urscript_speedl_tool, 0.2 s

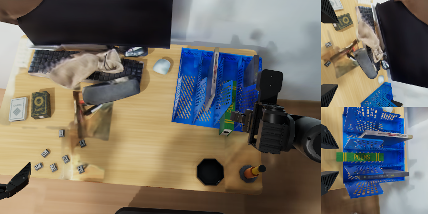R 252 797 253, 6 92 39, 99 0 -15, 44. L -390 769 142, 32 59 74, 92 0 -40, 108. Camera 1071, 0 94 34, 100 0 0

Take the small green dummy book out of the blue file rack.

speedl(in_tool([-0.058, -0.016, 0.101, -0.01, 0.24, 0.02]), a=5) # right
rq_move(145) # right
speedl(in_tool([0.000, 0.000, 0.000, 0.00, 0.00, 0.00]), a=5) # left
rq_move(0) # left
